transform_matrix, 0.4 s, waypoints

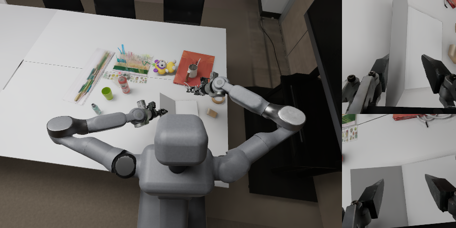R 541 -99 198, 38 45 -81, 4 -88 -47, 61. L 419 80 129, 50 -45 -74, 8 -82 56, 44. Camera -155 27 1206, 46 1 -89, 3 -100 1
right matrix: 0.925 0.043 0.377 0.541 -0.143 -0.881 0.451 -0.099 0.352 -0.472 -0.809 0.198; gripper: 0.061
left matrix: 0.863 0.082 0.499 0.419 0.340 -0.824 -0.453 0.080 0.373 0.561 -0.739 0.129; gripper: 0.044

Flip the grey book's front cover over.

right matrix: 0.925 0.043 0.377 0.543 -0.143 -0.881 0.451 -0.088 0.352 -0.472 -0.809 0.198; gripper: 0.060
left matrix: 0.865 0.060 0.498 0.423 0.283 -0.878 -0.385 0.030 0.414 0.474 -0.777 0.159
